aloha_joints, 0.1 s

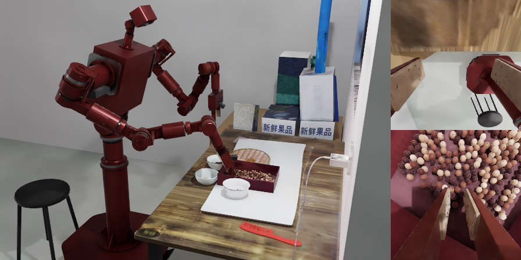R joints 164 -107 -108 -39 9 73 -7, 556 -30 36, 37 21 -91, 52 -86 1, 15. L joints 34 79 -68 -111 -33 139 -38, 339 414 146, 3 1 -100, -1 -100 -1, 74. Camera 974 -1676 863, -32 88 -34, 94 34 0
[0.586, 1.379, -1.187, -1.932, -0.581, 2.422, -0.657, 1.00, 2.869, -1.860, -1.881, -0.687, 0.157, 1.275, -0.128, 0.20]

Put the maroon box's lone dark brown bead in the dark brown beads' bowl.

[0.586, 1.379, -1.187, -1.932, -0.581, 2.422, -0.657, 1.00, 2.868, -1.860, -1.881, -0.686, 0.157, 1.274, -0.128, 0.20]
